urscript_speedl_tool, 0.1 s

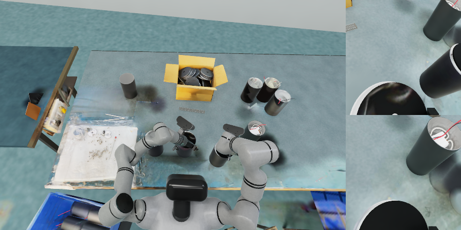R 358 1018 387, 40 90 18, 85 -29 -43, 0. L 137 1016 427, 54 83 15, 63 -29 -72, 0. Camera 1189, 1 85 53, 100 -2 0

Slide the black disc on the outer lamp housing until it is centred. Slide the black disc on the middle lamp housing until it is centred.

speedl(in_tool([0.001, -0.010, -0.003, 0.00, 0.00, 0.00]), a=5) # right
rq_move(255) # right
speedl(in_tool([0.003, -0.014, -0.004, 0.00, 0.00, 0.00]), a=5) # left
rq_move(255) # left
